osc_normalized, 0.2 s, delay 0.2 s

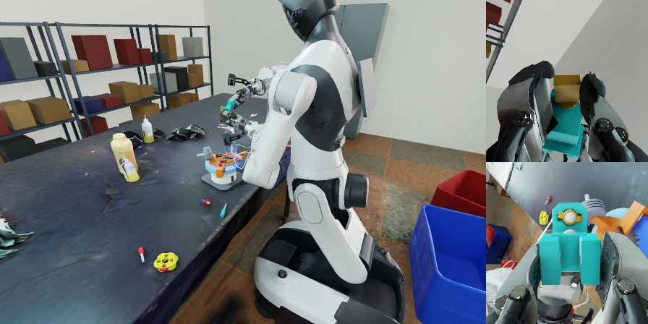R 424 -34 358, 33 86 -38, 42 -49 -76, 43. L 428 37 317, 97 2 25, -22 56 80, 20. Camera -279 985 684, 46 -75 -47, -85 -53 0

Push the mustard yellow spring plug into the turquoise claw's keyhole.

[0.014, -0.009, -0.010, 0.027, -0.165, 0.128, 1.00, -0.001, 0.004, 0.010, -0.034, 0.166, -0.122, 1.00]
